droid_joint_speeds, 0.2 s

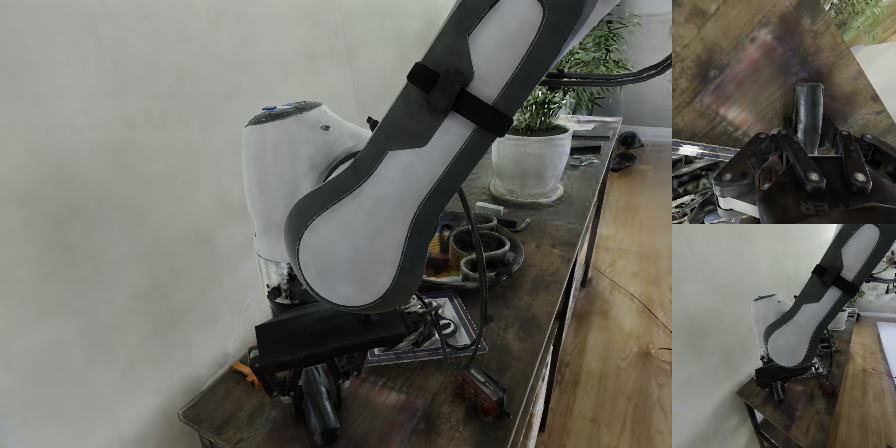R joints 8 46 4 -100 -6 147 57, 641 141 15, 0 1 -100, 66 75 1, 46. Camera 379 434 431, 53 -73 -42, -83 -56 -7

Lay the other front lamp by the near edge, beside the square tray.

[-0.02, 0.00, 0.02, 0.00, 0.01, 0.00, -0.03, 0.94]
